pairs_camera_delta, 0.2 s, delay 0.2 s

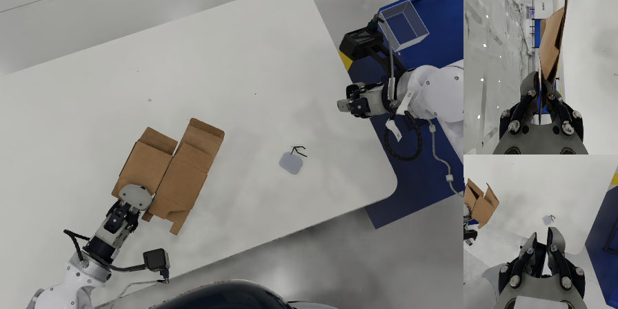R 209 -92 916, -50 1 87, 81 -36 47, 19. L -170 71 949, 52 -82 25, 0 30 96, 2. Camera 1126, 0 -27 -96

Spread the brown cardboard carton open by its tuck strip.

R: position x=-57 y=+64 z=-31 rotation rx=-12.3 ry=-2.3 rz=-5.1 grip=+2 | L: position x=+13 y=+26 z=-26 rotation rx=+0.5 ry=+5.2 rz=+16.7 grip=-2
